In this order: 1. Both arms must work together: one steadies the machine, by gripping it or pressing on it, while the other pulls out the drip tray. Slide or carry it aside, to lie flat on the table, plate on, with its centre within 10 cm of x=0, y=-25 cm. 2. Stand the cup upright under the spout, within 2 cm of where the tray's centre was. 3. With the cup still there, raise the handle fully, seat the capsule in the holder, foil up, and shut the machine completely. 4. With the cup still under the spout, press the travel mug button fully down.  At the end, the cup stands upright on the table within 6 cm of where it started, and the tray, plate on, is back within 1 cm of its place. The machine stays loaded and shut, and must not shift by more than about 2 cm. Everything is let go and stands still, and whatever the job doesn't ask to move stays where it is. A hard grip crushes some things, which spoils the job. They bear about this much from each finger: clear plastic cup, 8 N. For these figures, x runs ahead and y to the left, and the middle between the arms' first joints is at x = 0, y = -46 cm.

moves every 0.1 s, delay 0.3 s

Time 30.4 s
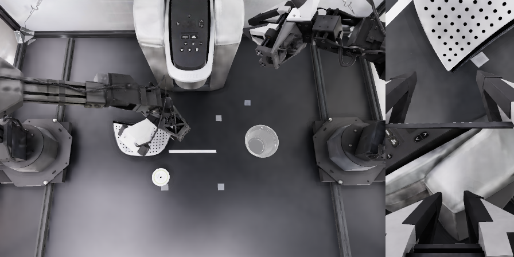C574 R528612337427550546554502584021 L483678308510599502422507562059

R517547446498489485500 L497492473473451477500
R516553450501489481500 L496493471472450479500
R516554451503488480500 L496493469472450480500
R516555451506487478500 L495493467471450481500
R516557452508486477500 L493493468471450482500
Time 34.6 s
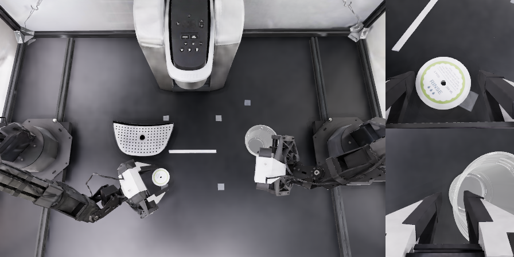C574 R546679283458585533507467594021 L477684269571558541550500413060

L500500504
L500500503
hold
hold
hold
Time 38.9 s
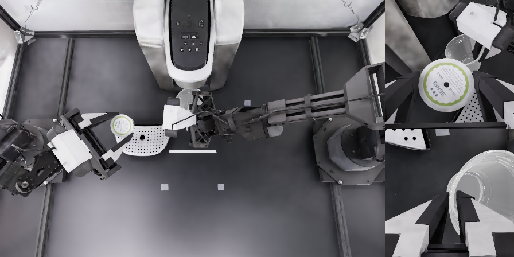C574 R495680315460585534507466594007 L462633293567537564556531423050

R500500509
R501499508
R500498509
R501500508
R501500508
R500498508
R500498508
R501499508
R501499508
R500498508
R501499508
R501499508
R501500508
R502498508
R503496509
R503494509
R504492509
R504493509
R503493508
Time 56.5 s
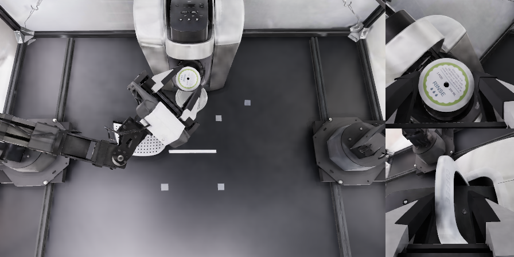C574 R499597358410538479499545589029 L498616314561508579567549444050

R500505509 L502500503
R500505509
R500504509
R500504509
R500505509
R499504508
R500505509
R500505509
R499504508
R499504508 L500500501
R500504509 L500501501
R500504509 L500505503498501500500
R500504509 L499508505496501500500
R500504509 L499511508494500500500
R500505509 L497514509492500500500
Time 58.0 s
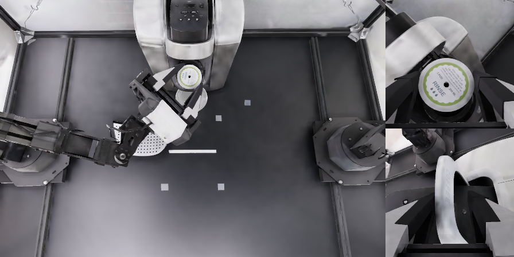C574 R499597358410538479499545589029 L499616315561508579567549444050

R500505509 L497514510491500500500
R500504509 L496514510491499500500
R500504509 L496512509491499500500
R500504509 L496511508491500500500
R499504508 L496508506493500499500
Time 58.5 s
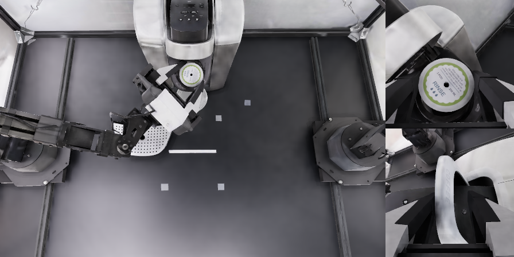C574 R499597358410538479499545589029 L500620319561515578566544440050

R500505509 L496505505495500499500
R500504509 L496505503497499500514
R500504509 L496506502498499500512
R500504509 L496506503498499501508
R500504509 L496506503
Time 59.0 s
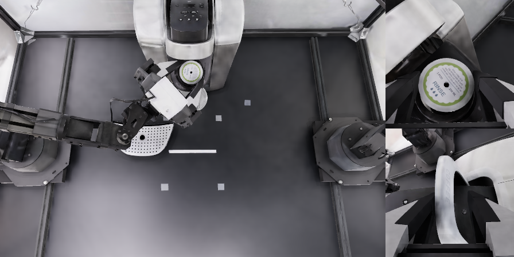C574 R499597358410538479499545589029 L500623321561521576566539436051

R499505508 L496506502
R500505509 L496505503
R500504509 L496506503
R500505509 L497505503
R500504509 L496504502
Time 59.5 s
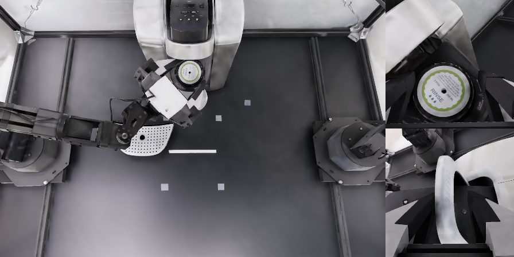C574 R499597358410538479499545589029 L500623321562521576566538435060

R500505509 L496503501
R499505508 L493503497
R500505509 L490502492
R500505509 L485499484
R500505509 L484491476
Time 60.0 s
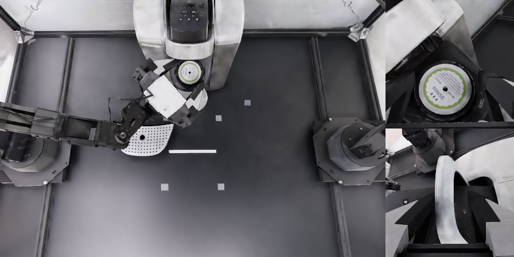C574 R499597358410538479499545589029 L499623321562522576566538435060

R499505508 L482488472502502498500
R500505509 L482488469502502498500
R500505509 L488490474502503498500
R500505509 L493492481501503499500
R500505509 L498493488
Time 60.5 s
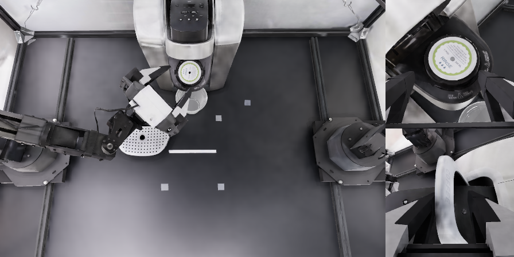C574 R499597358410538479499545589029 L491624316558524578568538437061

R500505509 L501494491
R500505509 L503495491502503499500
R500505509 L503494492502503499500
R499505508 L503494492502503499500
R499505508 L503495493
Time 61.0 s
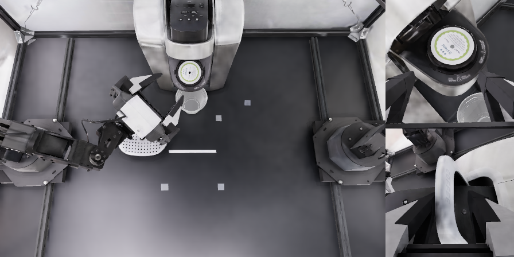C574 R499597358410538479499545589029 L488623312559524577568537437061

R500505509 L502495495
R499505508 L501497498
R500505509 L500498500
R500505509
R500505509
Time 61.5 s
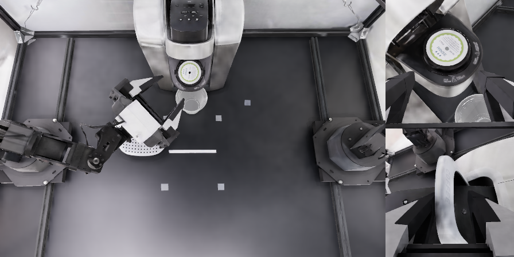C574 R499597358410538479499545589029 L488623310561523576567538436061

R500505509
R500505509
R500505509498502500519 L493501495
R500505509498502500519 L486501490
R498503501502500500511 L471507480500502500500
R496500490505499501500 L460512472501504501500
R496496477513498502500 L461517474505515503500
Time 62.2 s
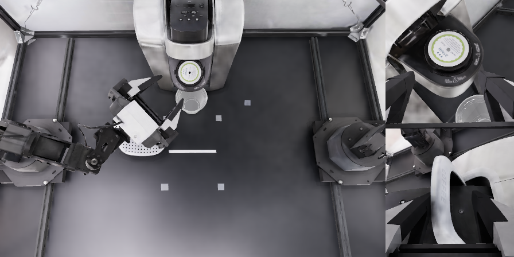C574 R500597359410538480500545589042 L487622309561522576567538436061

R496493465519498503500 L466522480510526506500
R494492451523496502500 L473531486515537510500
R489494437524494501500 L476538486519545513500
R487499430523492500500 L475546485522546519500
R488504432521493500500 L472551486525544524500
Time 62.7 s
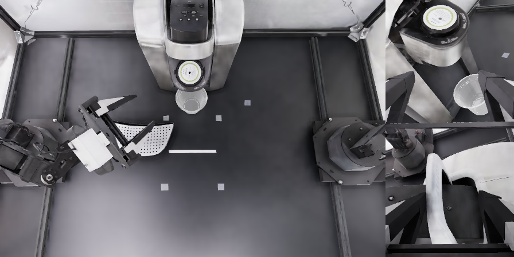C574 R503596360408539493504529596049 L473626299576518562549546426061

R489511435520493499500 L471555484527540529500
R488518432520492499500 L470557486529537533500
R488524434521491498500 L471555487528535536500
R488529438521490498500 L471552489526532539500
R487532444522490498500 L473545492526530540500
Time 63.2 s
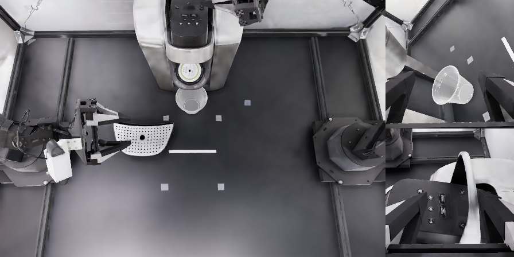C574 R503593344407537508506492600049 L462642291594532510480576439061

R488534448521491498500 L475540495527531541500
R489535453520492497500 L478536497527531541500
R490535456519492497500 L480532496525531540500
R490535459518493497500 L482529494525530538500
R490535462516494497500 L483527496525529537500
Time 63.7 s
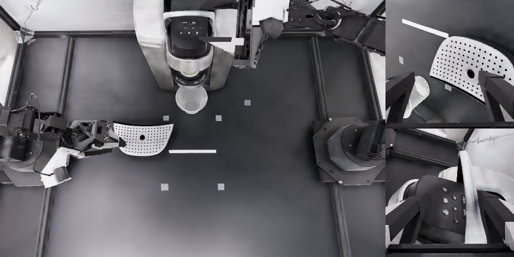C574 R502599330406530519504456590049 L450660287561579492421561498061

R491535465515494496500 L488529497520522528500
R492533466515493496500 L492532499515516521500
R492534468514494496500 L495530499507507511500
R492535469515494496500 L496526499503502506500
R492537471516495495500 L496518499500499503500
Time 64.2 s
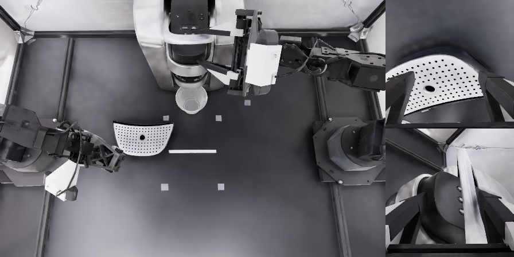C574 R501607324406522527505432573049 L443672285515598509413508549061

R492539473516495495500 L494513499500498503500
R493539476516496495500 L494508499499498503500
R493541479517497494500 L493507499499498504500
R494538482516498494500 L493506499499498503500
R496533486513498495500 L493507499499498504500
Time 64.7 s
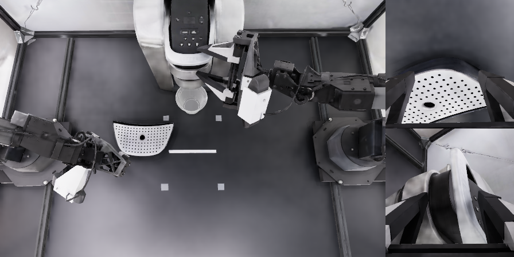C574 R501614321407515533505415552048 L444679286511598514416502554061

R497526488507498496500 L495505499
R497521489503498496500 L496503500
R497518489501498496500 L498501500
R498516489500498496500
R498516490499498496500
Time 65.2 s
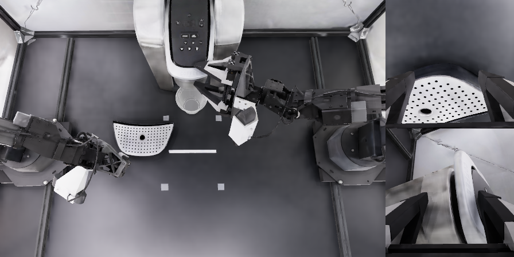C574 R500622319407510537503406534048 L443680285508599513415500553061

R498515490499497497500
R498514490499497497500
R498512490498498497500
R498509491498498497500
R498509492499498498500
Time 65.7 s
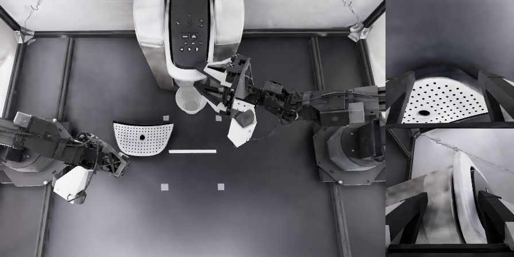C574 R499623319408510537503405532049 L442680285508599513415500553061

R498508492499498498500
R498509493499498498500
R498509492498498497500
R498509493498498497500
R498508492498498498500
R498509492499497497500
R498508493499498498500
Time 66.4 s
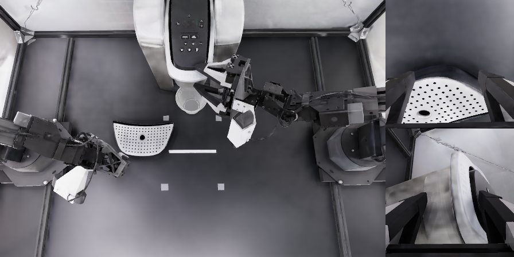C574 R499624319408510537503405532050 L442680285507599513415499553061

R498508492498498498500
R498508492498497498500
R498509493498498498500
R498508493499498497500
R499505492499498497500
R499502492499498497500
R503497487499497498500
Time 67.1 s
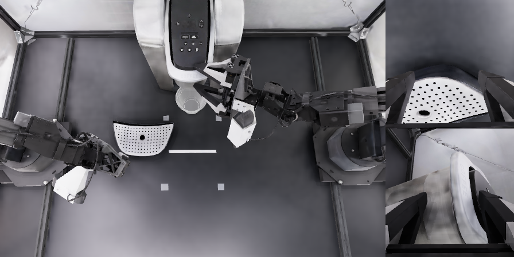C574 R499624319408510537503406533050 L442680285507599513415499553061

R507492482499498499500
R514482476495496502500
R518474468491493504500
R518463469478489506460
R516457474466487506460
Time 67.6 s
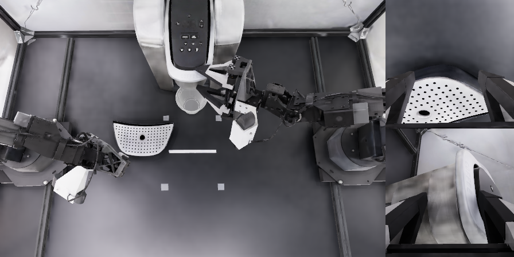C574 R501624317408514537500406534049 L442680285507599513415499553061

R511456491456493500465
R506457507455498494485
R503466510470501494500
R499475519472510486500
R495479528467517479500
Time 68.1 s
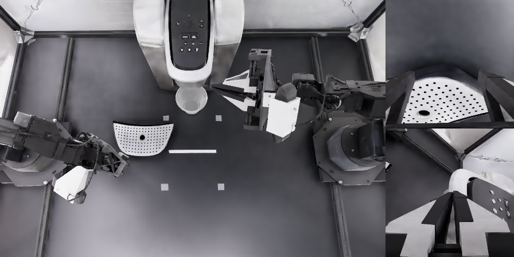C574 R508613309405525516495434575000 L442680285507599513415499553061

R492487538466526474500
R491492541470531473500
R492493531479528478500
R494492523487523484500
R496489512496513493500
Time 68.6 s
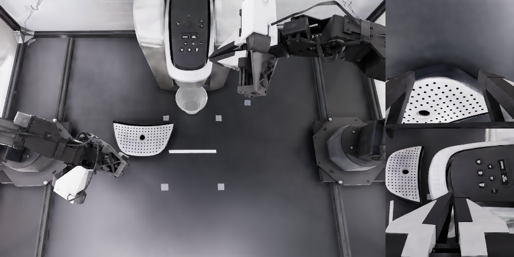C574 R507609320422561515509488599000 L442680285507599513415499553061

R498486505501504499500
R498485500503500502500
R498485499503499503500
R498487499503499503500
R499486498503499503500
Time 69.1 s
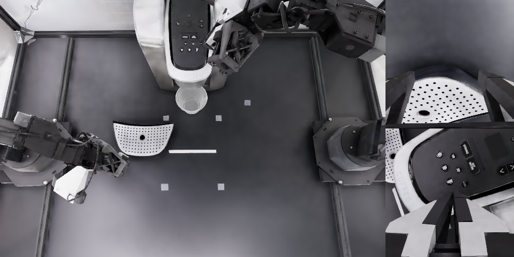C574 R505611328441579520534502594000 L442680285507599513415499553061

R499489498502499502500
R499491497
R500493497
R500496497
R500498498
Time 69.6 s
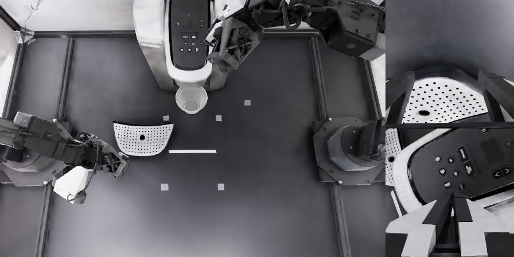C574 R505609329441578521534501594000 L442680285507599513415499553061

R500498499
hold
hold
hold
hold
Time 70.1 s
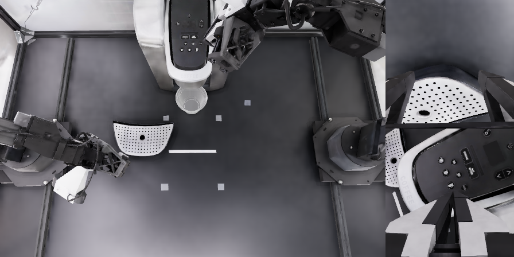C574 R505608328440577521534501594000 L442680285507599513415499553061

R498502501
R496505501
R490509502
R486515503
R486520503
R488520502
R492521501
R497523500
R499521499
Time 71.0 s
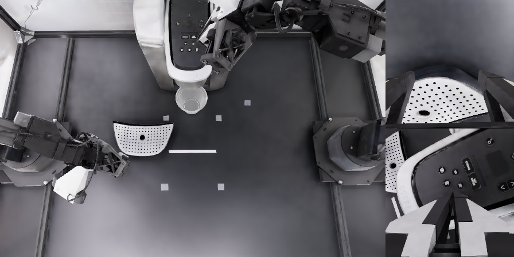C574 R501610329439576522533500594000 L442680285507599513415499553061

R500519499
R500515500
R500512500
R500511500
R500511500
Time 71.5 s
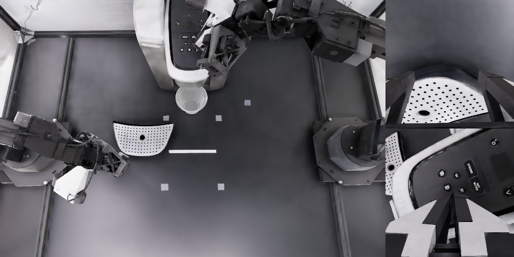C574 R500614330438576522533500594000 L442680285507599513415499553061

R500511500
R500511500
R500508499
R500507500
R500507500
R500506499
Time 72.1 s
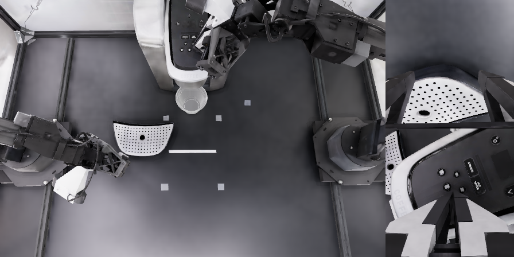C574 R500615330438576522533500594000 L442680285507599513415499553061

R500505500
R500504499
R500505500
R500504500
R500504500
R500504500
R500504500
R500504500
R500504500
R500504499
R500504500
R500499499
R501494499
R505485492500499499522
R508475484500498500522
R515474466501494501516
R520472452503491503500
R523490444507491502500
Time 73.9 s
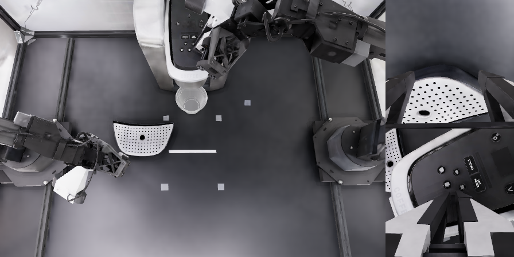C574 R501615328441578521533500594013 L442680285507599513415499553061

R522511442511492500500
R513532453517494499500
R505543464521495499500
R496553482522496499500
R489559493523496498500
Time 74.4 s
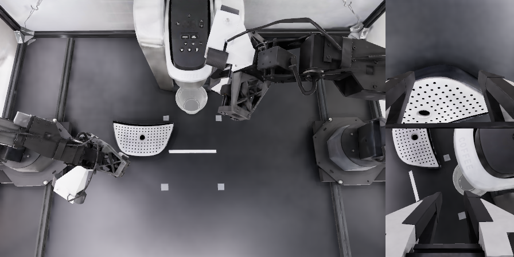C574 R509617307441578521524492597022 L442680285507599513415499553061

R484564501522495498500
R482565503521493498500
R481562504517491499500
R480559505515490499500
R481546514510491499500
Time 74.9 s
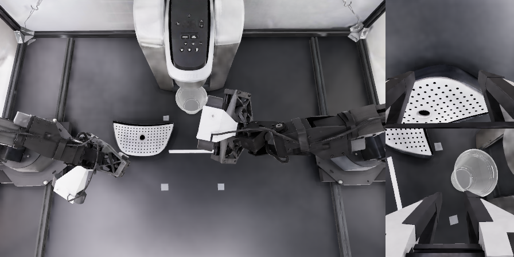C574 R506645300443571541519462591022 L442680285507599513415499553061

R482536522506493499500
R482523532503497500500
R483516539
R486506532
R487498524501501503500
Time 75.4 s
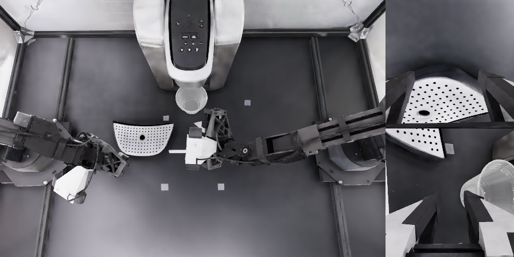C574 R498669303440567544506448585022 L442680285507599513415499553061

R490492514501501504500
R492489509501501504500
R493488507501502504500
R494489507501502503500
R494488507501502503500
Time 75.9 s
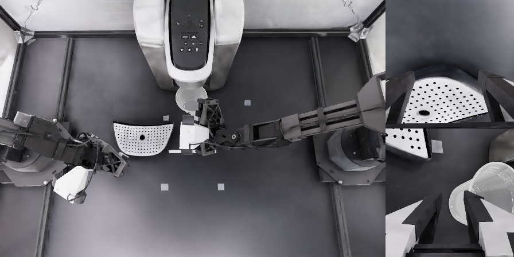C574 R495676312441567545504447585022 L442680285507599513415499553061

R494488507501502503500
R496490505
R497492504
R498494501
R499495501
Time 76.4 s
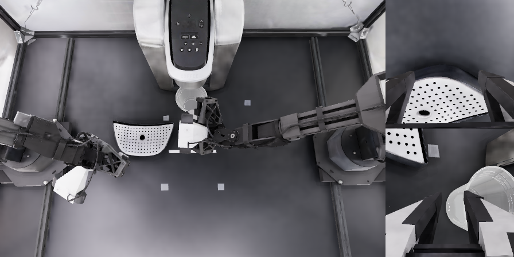C574 R494675313440566545506447585022 L442680285507599513415499553061

R500497500
R500497500
hold
hold
hold
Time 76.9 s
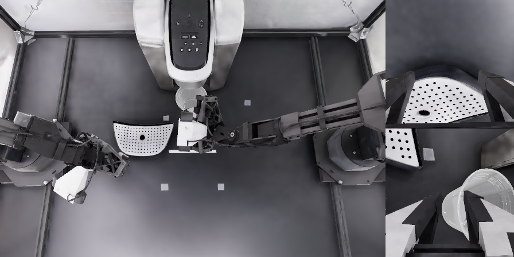C574 R494673313440565546507447584022 L442680285507599513415499553061

hold
R501501502
R501503504
R503505508499500499500
R504507510498501498500
R506511510495503495500
R507514510492504492500
R504515506488506490500
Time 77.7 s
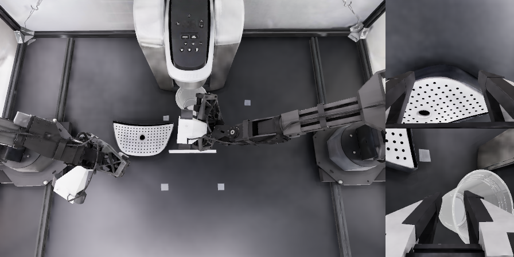C574 R494673315440565546507447585022 L442680285507599513415499553061

R502517504485508489500
R502517501485508490500
R501517499487507491500
R500513499491505494500
R500509498495503497500
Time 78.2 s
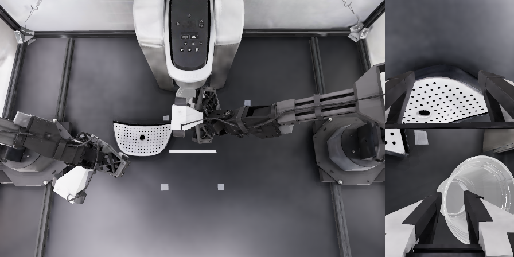C574 R496677319452578540506457590022 L442680285507599513415499553061

R500508499497501498500
R500507499
R500506499
R500506500
R500505500
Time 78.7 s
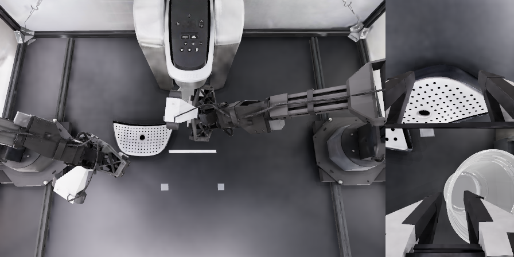C574 R496679319459584534508466594022 L442680285507599513415499553061

R499503500
hold
hold
hold
hold
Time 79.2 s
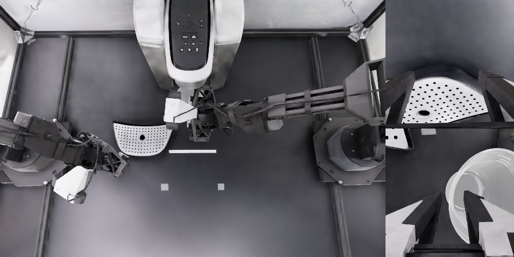C574 R496680319460585534508466594022 L442680285507599513415499553061

R500501500500500500485
R501500500500500500485
R501500500500500500493
hold
hold
hold
